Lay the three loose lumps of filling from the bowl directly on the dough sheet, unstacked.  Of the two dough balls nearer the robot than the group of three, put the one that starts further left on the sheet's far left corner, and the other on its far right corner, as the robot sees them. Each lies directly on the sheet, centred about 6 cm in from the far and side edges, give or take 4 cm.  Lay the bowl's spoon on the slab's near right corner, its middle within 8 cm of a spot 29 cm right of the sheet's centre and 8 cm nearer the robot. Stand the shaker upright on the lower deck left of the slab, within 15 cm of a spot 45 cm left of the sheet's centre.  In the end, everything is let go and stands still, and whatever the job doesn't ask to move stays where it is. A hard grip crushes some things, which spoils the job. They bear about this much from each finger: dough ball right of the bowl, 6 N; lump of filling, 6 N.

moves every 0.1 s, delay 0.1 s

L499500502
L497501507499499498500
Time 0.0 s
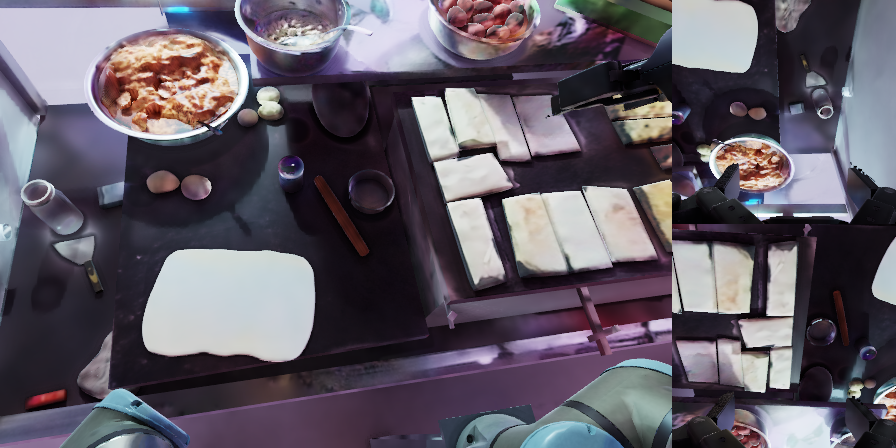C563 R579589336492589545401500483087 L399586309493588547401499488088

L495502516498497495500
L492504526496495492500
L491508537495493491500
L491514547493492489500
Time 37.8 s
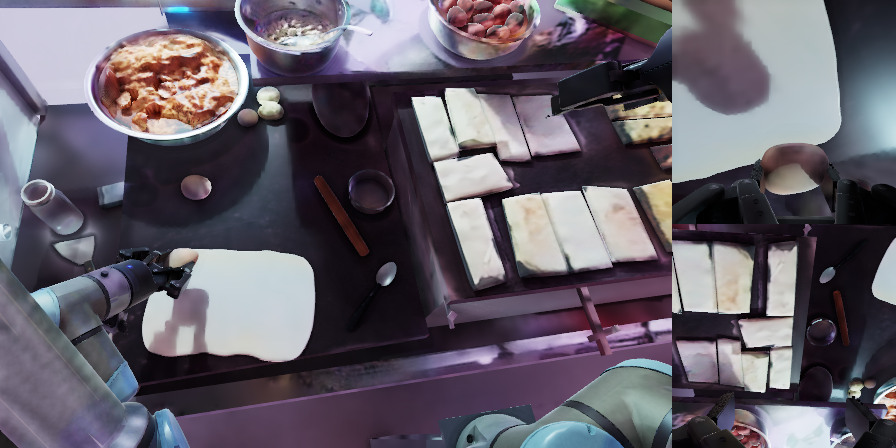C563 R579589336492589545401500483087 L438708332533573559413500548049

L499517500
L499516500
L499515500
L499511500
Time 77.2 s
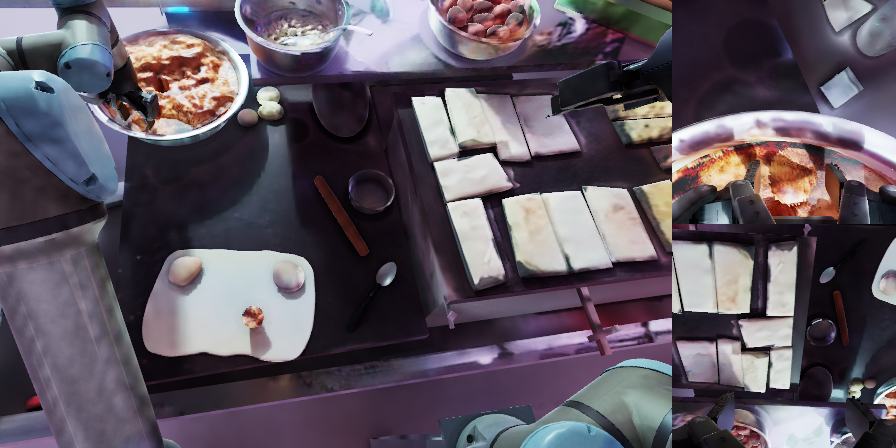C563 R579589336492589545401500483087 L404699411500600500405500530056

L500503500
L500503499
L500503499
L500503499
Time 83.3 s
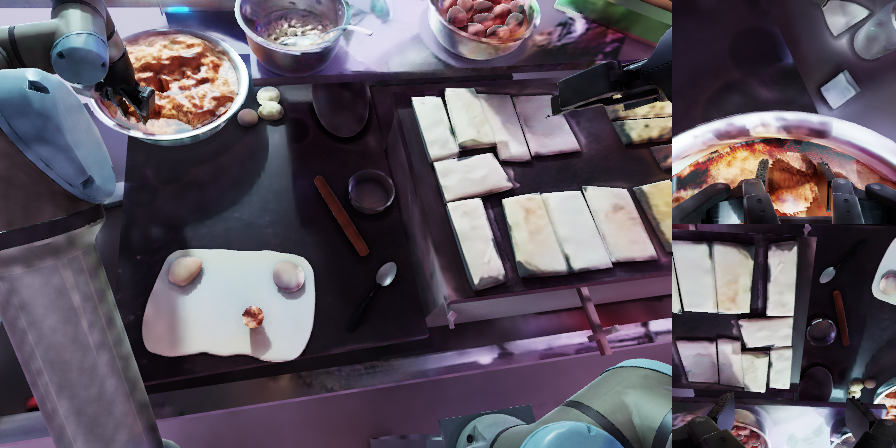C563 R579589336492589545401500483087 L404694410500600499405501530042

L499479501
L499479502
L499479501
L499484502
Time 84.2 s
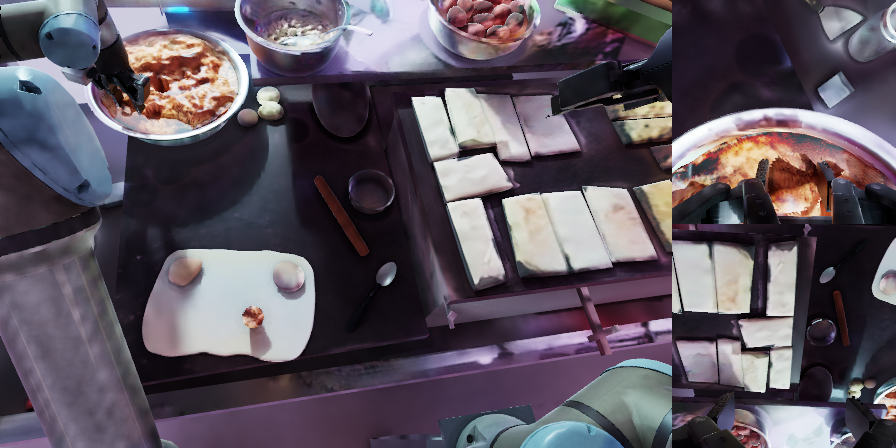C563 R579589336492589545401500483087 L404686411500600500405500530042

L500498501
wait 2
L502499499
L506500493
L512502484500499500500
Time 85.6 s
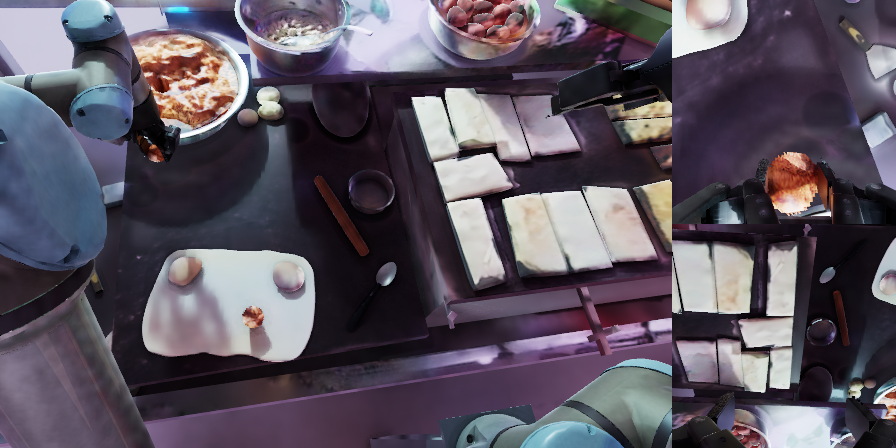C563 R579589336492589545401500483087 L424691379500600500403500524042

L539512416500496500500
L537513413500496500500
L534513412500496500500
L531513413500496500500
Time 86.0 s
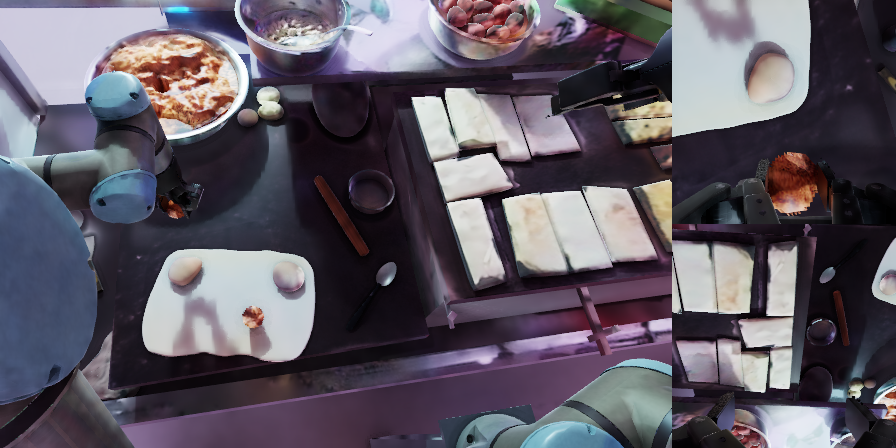C563 R579589336492589545401500483087 L439696345500600500402500518042

L528512417500497500500
L524510424499497500500
L520509433499497500500
L515508445
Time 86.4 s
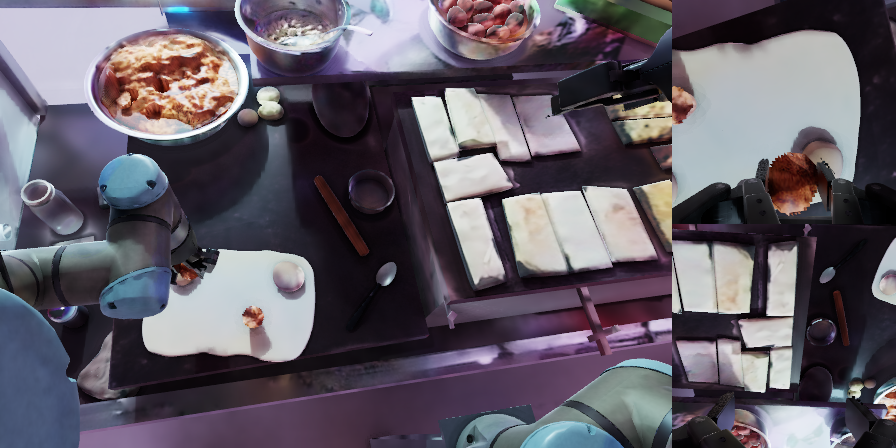C563 R579589336492589545401500483087 L447699317500600500401500514042

L511506458
L507504474
L503502488
L501501496
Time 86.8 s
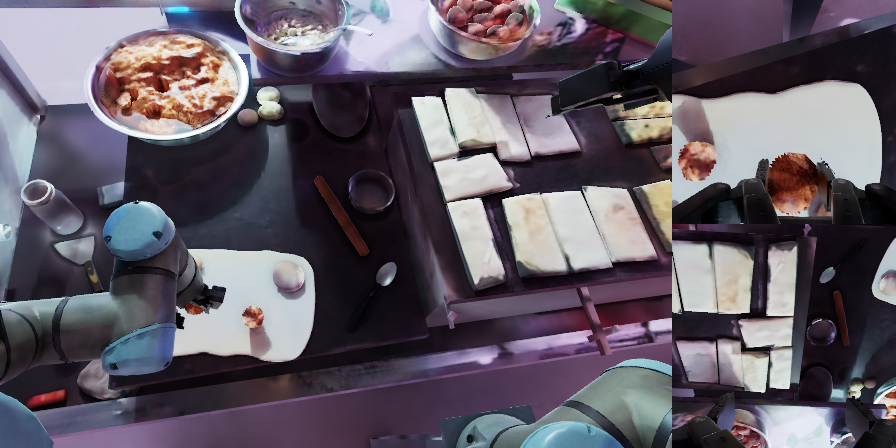C563 R579589336492589545401500483087 L450701306500600500401500513042

hold
hold
L500501498
L500501498
hold
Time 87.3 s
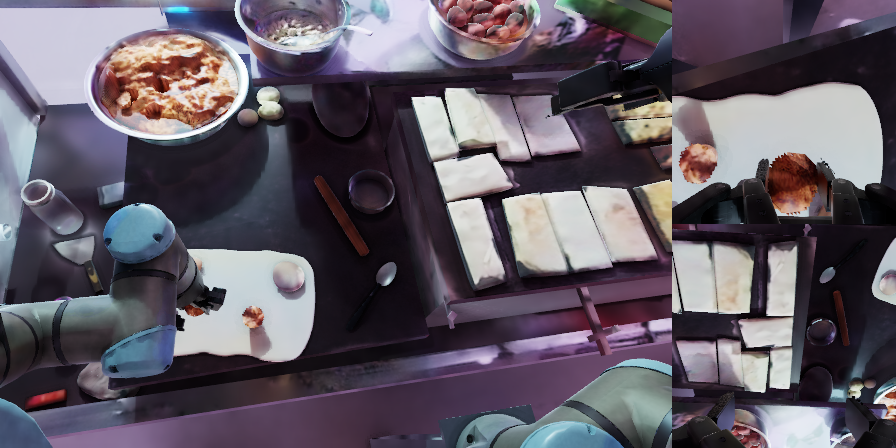C563 R579589336492589545401500483087 L450701306500600500401500513042

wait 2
L500507500
L501513500
L501517500
L501517499
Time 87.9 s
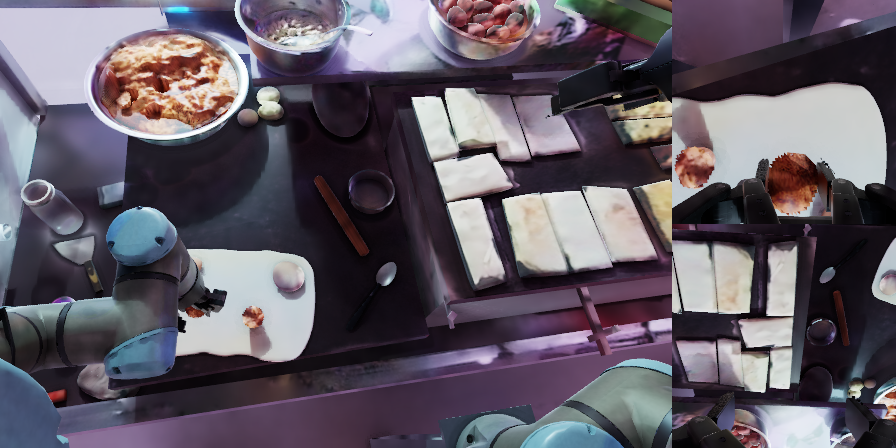C563 R579589336492589545401500483087 L450703306500600500401500513042

L500517499
L500514499
L500514500
L501514500
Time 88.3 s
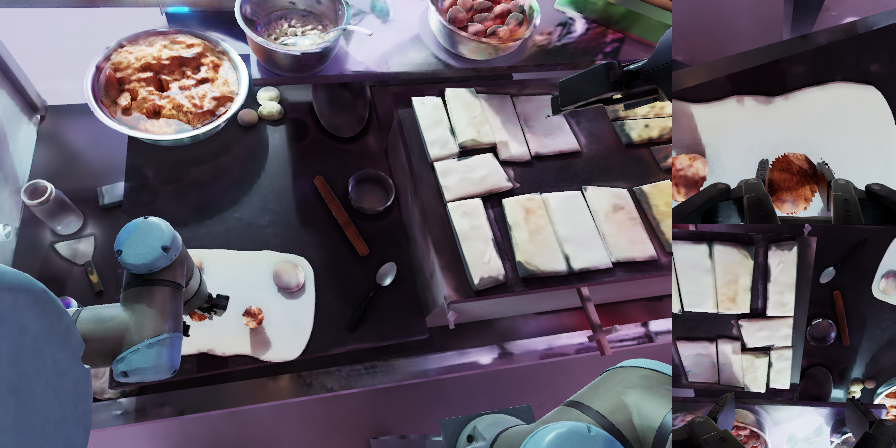C563 R579589336492589545401500483087 L451709305500600500401500513042

L501517500
L501517499
L500518499
L500514499
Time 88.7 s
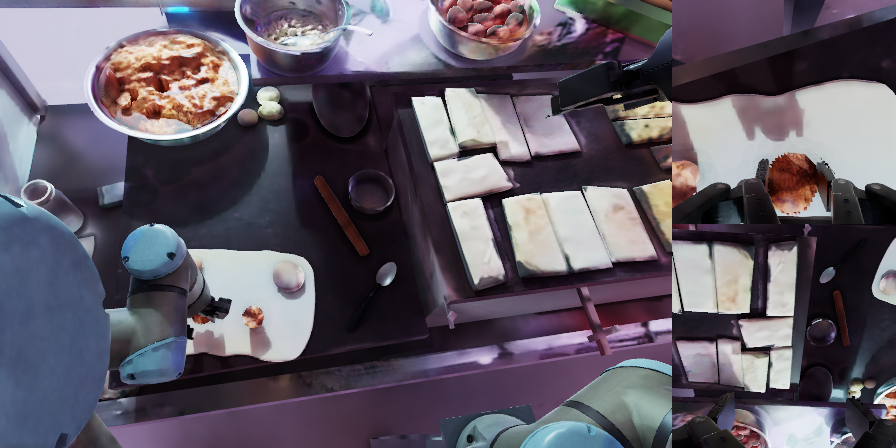C563 R579589336492589545401500483087 L451714305500600500401500513042

L500510500
L500507500
L500505500500499500516
L500502500500499500516
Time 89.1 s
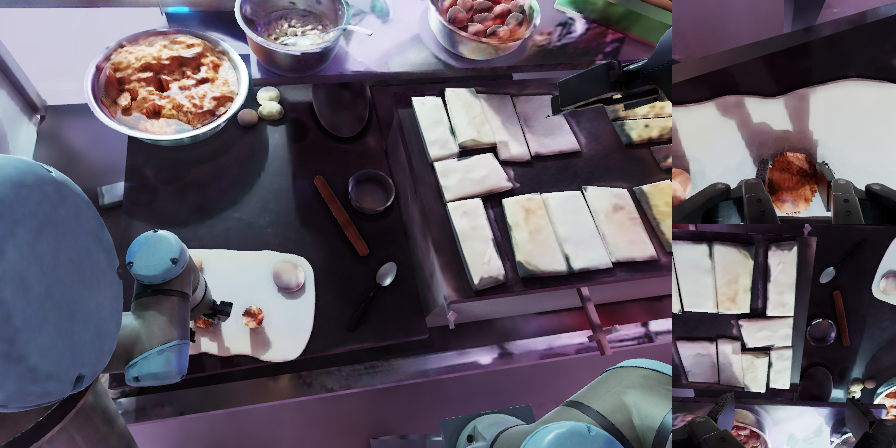C563 R579589336492589545401500483087 L451718305500600500401500513042

L500500500500499500516
L500500500500500500505
hold
hold
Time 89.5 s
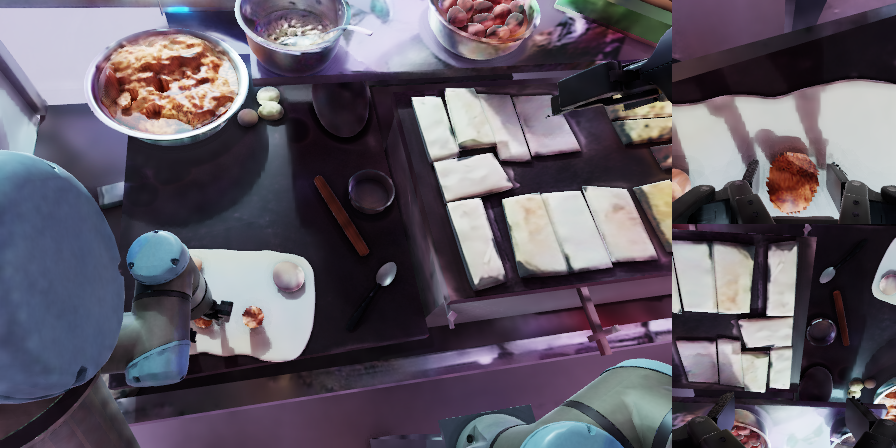C563 R579589336492589545401500483087 L451718305500600499401500512058

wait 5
L500494500500500500530
L500488500500500500530
L500483500500500500529
L500483500500500500517
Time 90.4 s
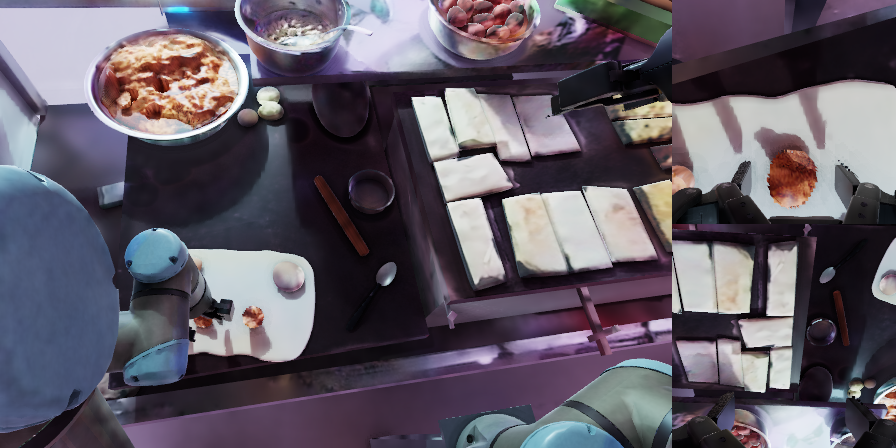C563 R579589336492589545401500483087 L451716305500600499401500512077

L500483501501500500505
L500483501
L500488501
L500488500
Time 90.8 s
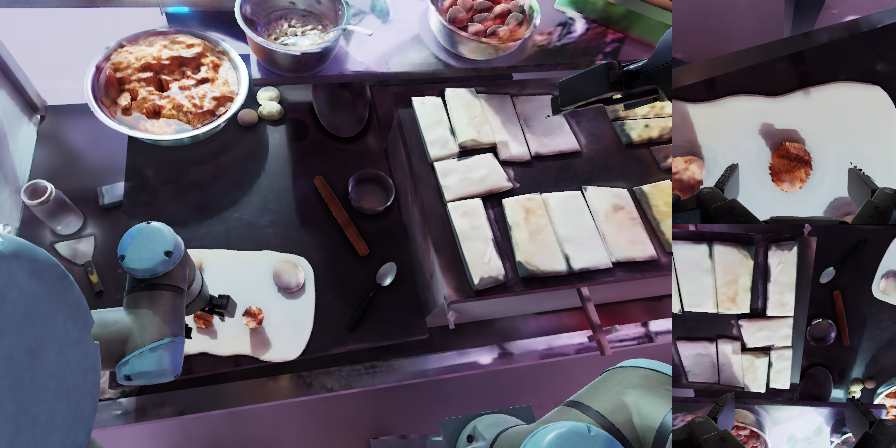C563 R579589336492589545401500483087 L451710305500600500401500512088

L500487500
L500482501
L500482501
L500482502
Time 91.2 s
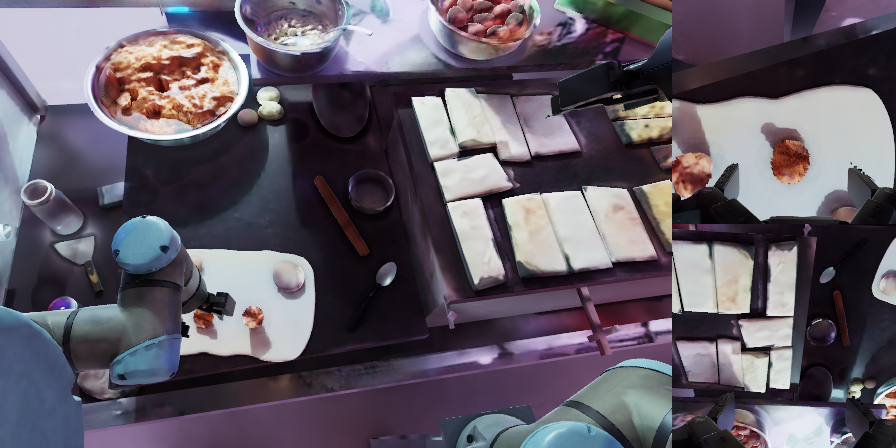C563 R579589336492589545401500483087 L451705305500600500401500512088

L500483501
L500487501
L500493501
L500498502
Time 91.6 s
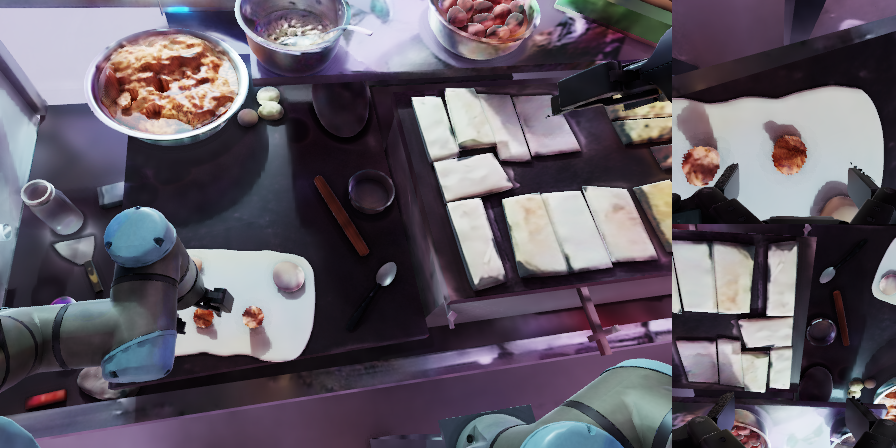C563 R579589336492589545401500483087 L451700305500600500401500512088

hold
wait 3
L500500503
L498499512499502500500
L494497525499505500500
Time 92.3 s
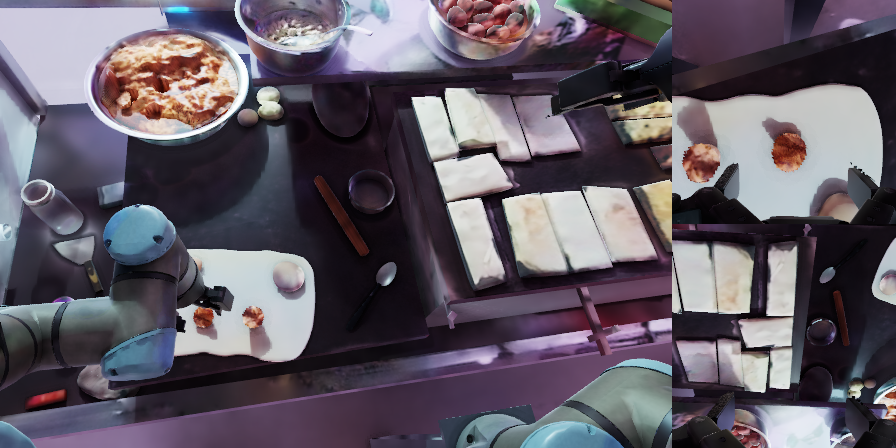C563 R579589336492589545401500483087 L451700306500600500401500512088

L490494540500508500500
L486493552500510500500
L483492563500511500500
L479491572500513500500
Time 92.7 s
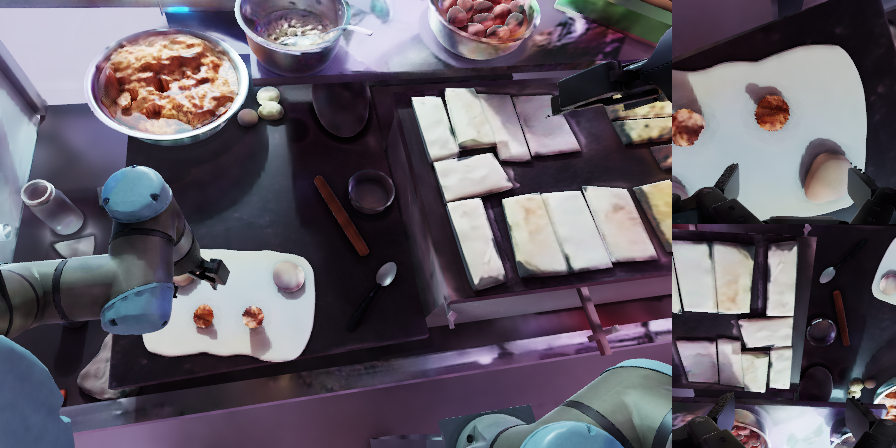C563 R579589336492589545401500483087 L447698321500600500403500522088

L475490579500515500500
L471489584500517500500
L468489587500518500500
L465490588500518500500
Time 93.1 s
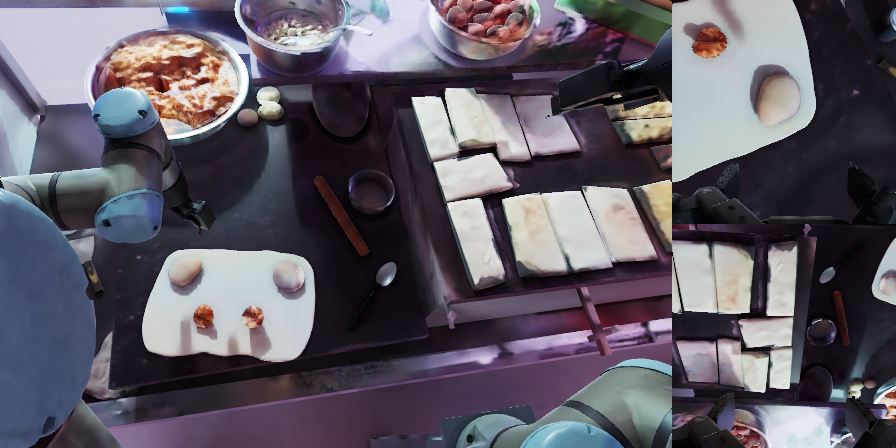C563 R579589336492589545401500483087 L437693354500600500410500543088

L463490587500519500500
L460491584500519500500
L459491580500520500500
L458492576500519500500
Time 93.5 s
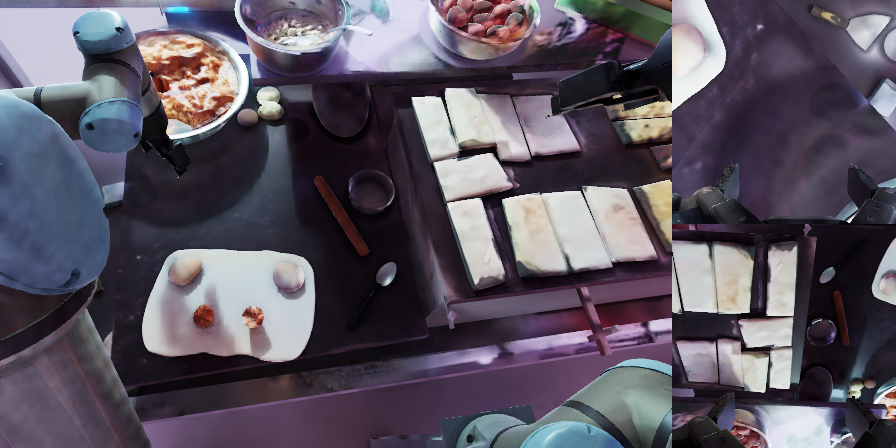C563 R579589336492589545401500483087 L425690381500600500421500561088

L458493570500519500500
L459494563500518500500
L461496555499518500500
L463497548499517500500
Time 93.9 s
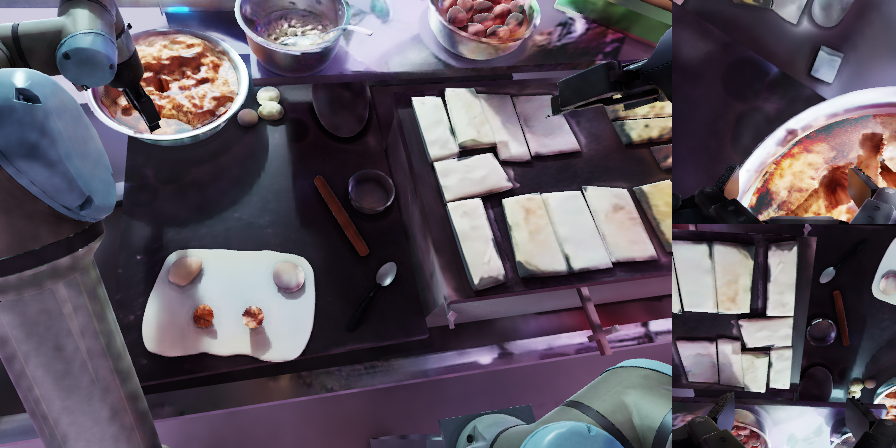C563 R579589336492589545401500483087 L411687406500600500437500578088

L465498541500515500500
L469498534500513500500
L474499527500511500500
L479499520500509500500
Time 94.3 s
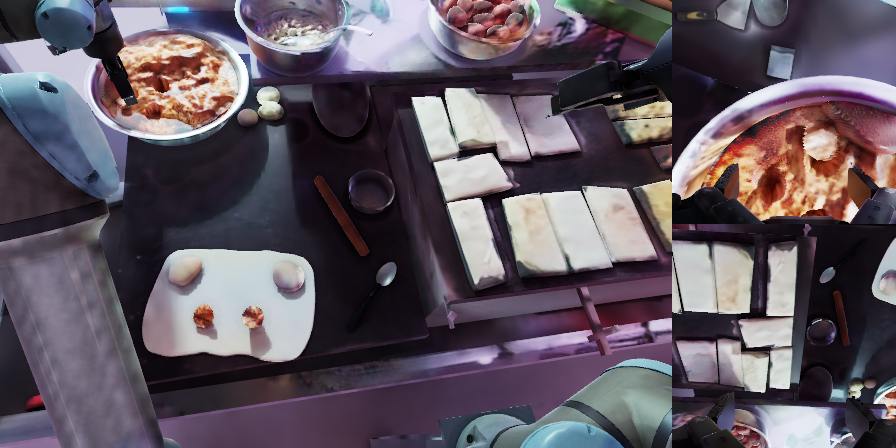C563 R579589336492589545401500483087 L398685422500600500455500589088

L484500513500507500500
L490500508500504500500
L496501503
L498501501
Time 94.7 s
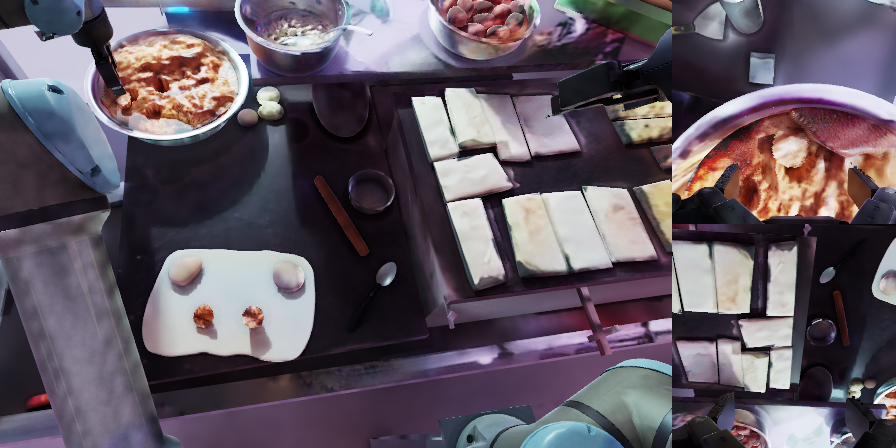C563 R579589336492589545401500483087 L394685426500600500460500592088

hold
hold
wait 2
L498507499499499500468
L496512498500499500468
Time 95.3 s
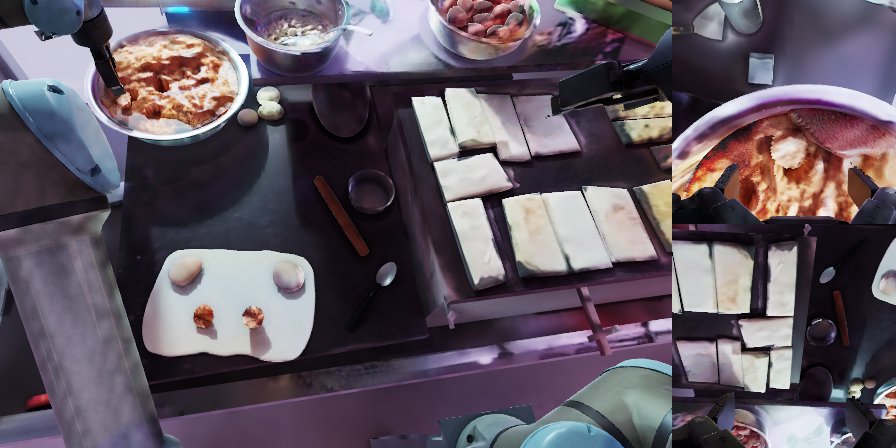C563 R579589336492589545401500483087 L394685426500600500460500592088

L495516498500499500469
L495515498500499500484
L496511499
L498512498
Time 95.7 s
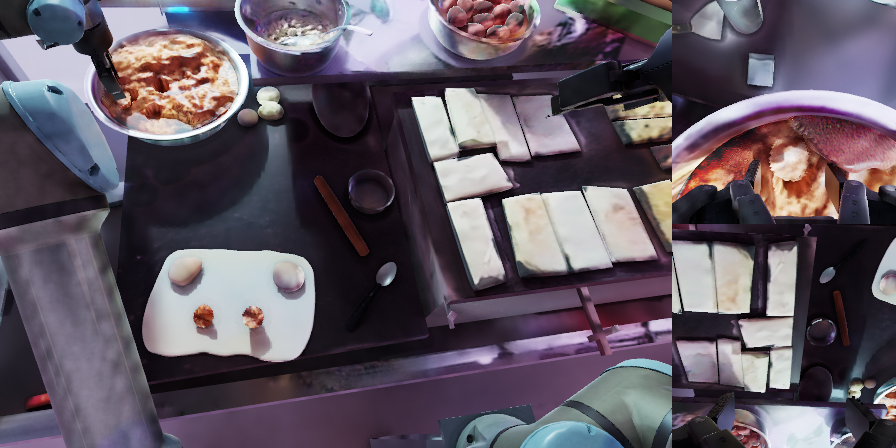C563 R579589336492589545401500483087 L392690425500600500459500591056

L499511499
L500511500
L500510500
L500509500
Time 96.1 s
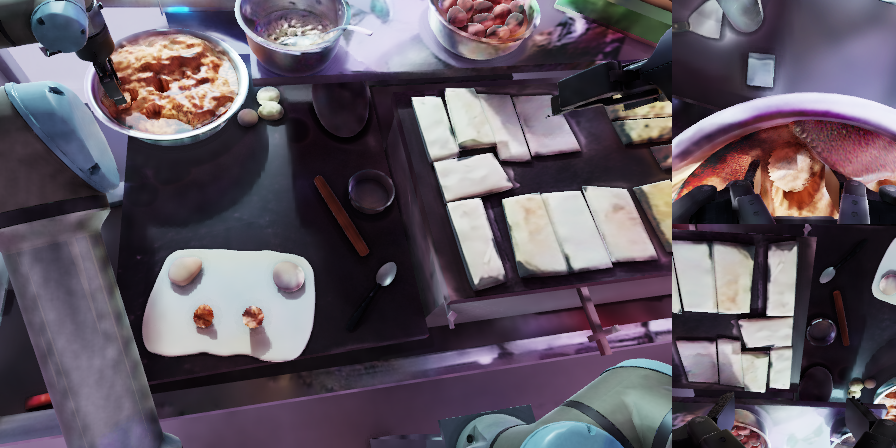C563 R579589336492589545401500483087 L392694425500600500459500591056

L500508500
L500508499
L500507499
L500507499
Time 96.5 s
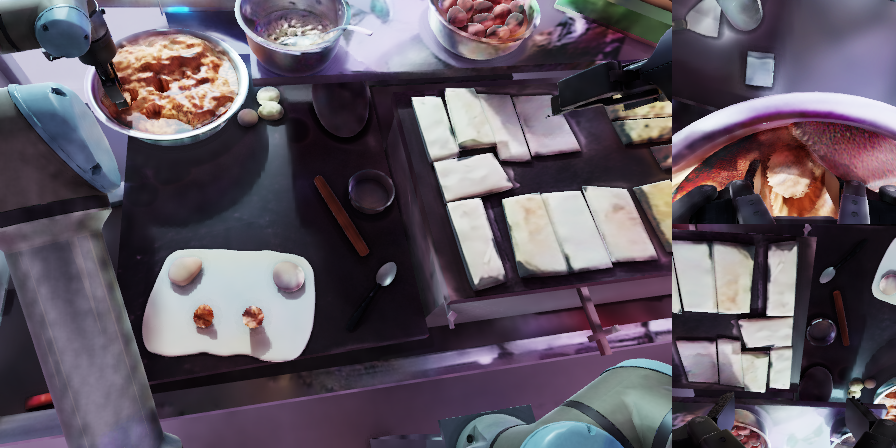C563 R579589336492589545401500483087 L392697425500600500459500591056

L500506500
L500506500
L500505500
L500505500
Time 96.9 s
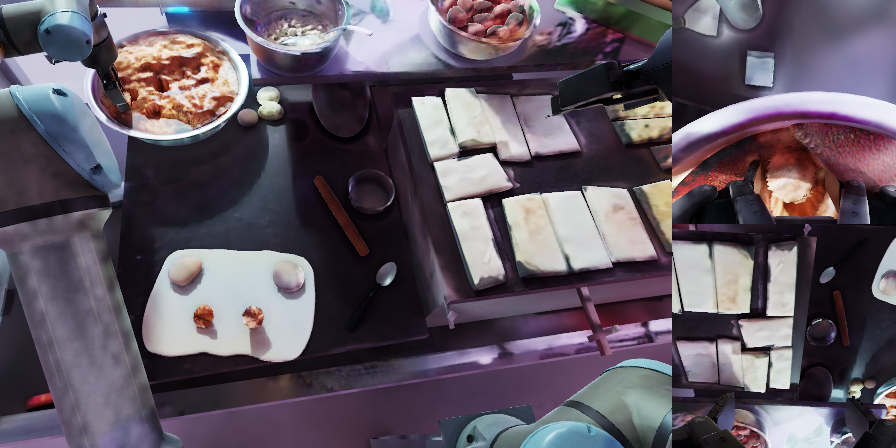C563 R579589336492589545401500483087 L392698425500600500459500591056

L500504499
L500504499
L500504499
L500503500
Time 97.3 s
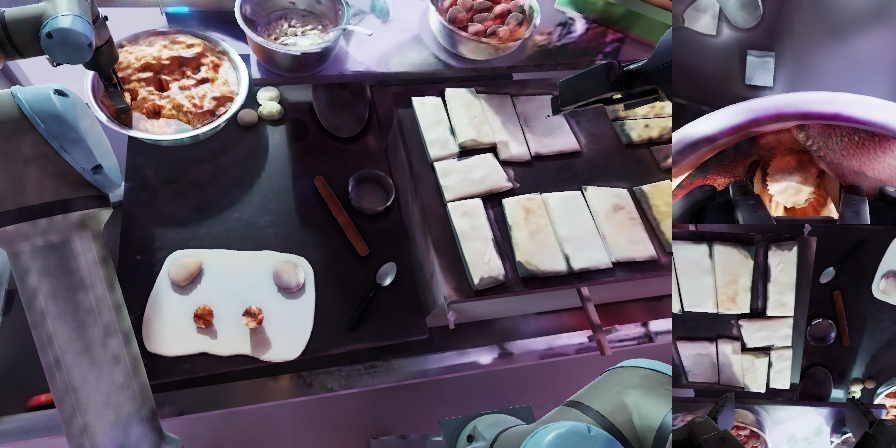C563 R579589336492589545401500483087 L392700425500600500459500591056

L500504500
L500503500
L500503500
L500502500
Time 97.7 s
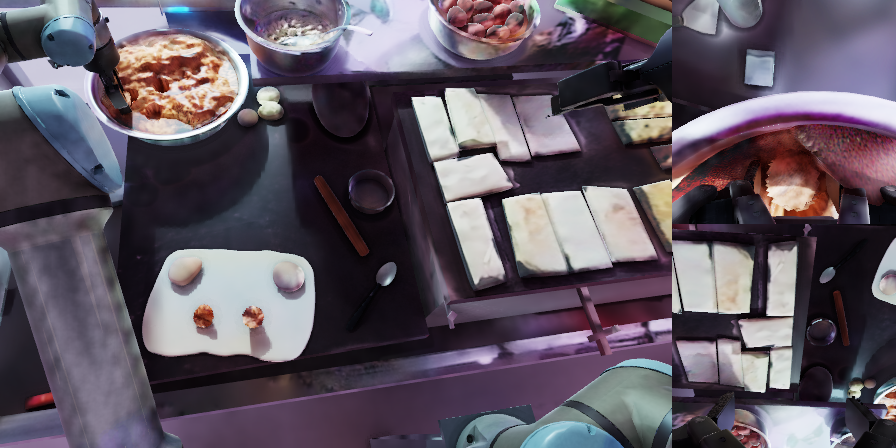C563 R579589336492589545401500483087 L392701425500600500459501591056

L500503500
L500503500
L500504500
L500503500
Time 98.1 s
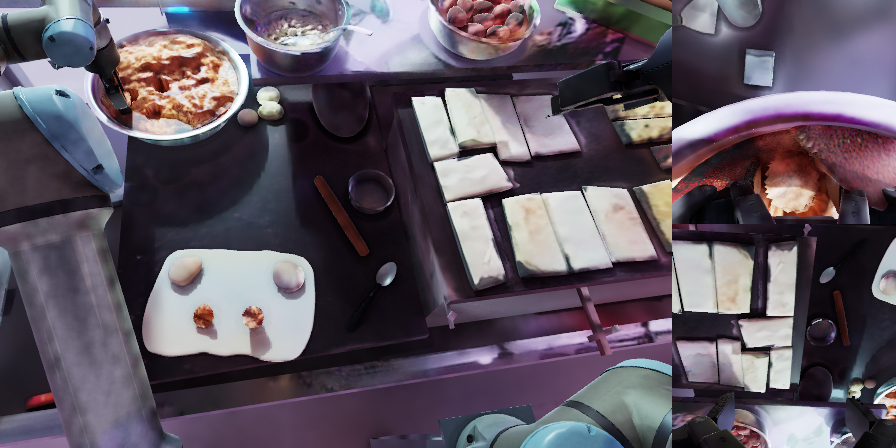C563 R579589336492589545401500483087 L392702425500600500459501591056

hold
hold
hold
L500500500500500500495
L500500500500500500495
